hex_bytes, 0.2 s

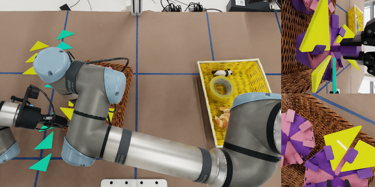R -186 652 198, 0 100 0, 42 0 -91, 27. L -240 659 124, 86 50 -8, 50 -86 -4, 5. Camera 812, 1 94 35, 100 -1 0

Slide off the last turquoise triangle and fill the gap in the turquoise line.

7FB8017FD800800800FF47F0803762800800800FFF
